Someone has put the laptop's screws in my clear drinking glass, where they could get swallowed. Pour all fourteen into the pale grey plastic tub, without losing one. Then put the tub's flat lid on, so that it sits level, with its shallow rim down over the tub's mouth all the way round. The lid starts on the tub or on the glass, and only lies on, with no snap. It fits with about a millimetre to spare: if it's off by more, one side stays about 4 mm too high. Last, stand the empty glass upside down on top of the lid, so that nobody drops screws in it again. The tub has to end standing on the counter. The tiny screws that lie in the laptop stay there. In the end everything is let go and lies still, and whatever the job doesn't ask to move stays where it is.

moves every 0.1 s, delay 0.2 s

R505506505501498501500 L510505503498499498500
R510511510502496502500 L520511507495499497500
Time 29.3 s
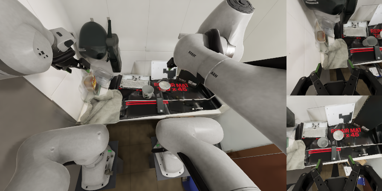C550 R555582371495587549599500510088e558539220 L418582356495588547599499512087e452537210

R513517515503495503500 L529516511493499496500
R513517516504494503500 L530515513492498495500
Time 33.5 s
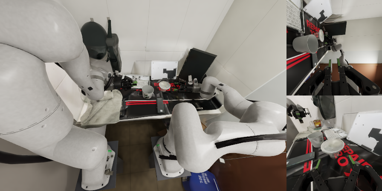C550 R584661416407524528530503595088e633593290 L495624383596512524511401506022e443517300

R500506500502497502500e498496515 L502502501502498496500
R498508501502497502500e498494517 L502502500502499496500
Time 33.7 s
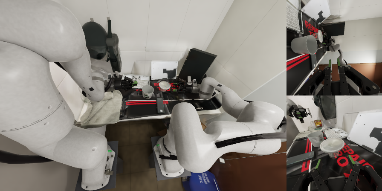C550 R583663416406523527528501596088e633595291 L495625383596509526508400504022e443518302

R499506502502497501500 L501502500502499497500
R500501502
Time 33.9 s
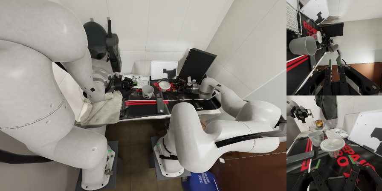C550 R583665416406521525526500597088e632595293 L496625383596506527505400503022e443518304

hold
hold
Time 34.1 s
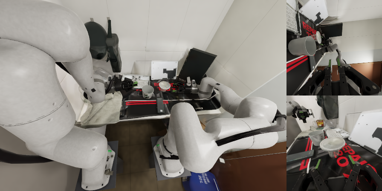C550 R583666416405520524524500597088e632594296 L496625383596504527504400502022e443519305

hold
hold
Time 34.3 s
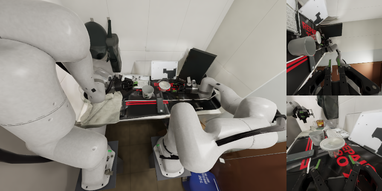C550 R583666416405520524524499597088e632594296 L496625383596504528503400502022e444519305

hold
hold
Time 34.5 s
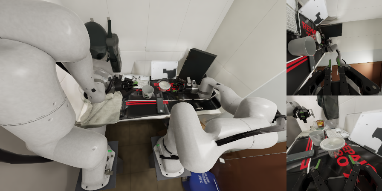C550 R583665416405520524524499597088e632594296 L496625383596504528503400502022e443519305

R492506502
R484513503
R472517505
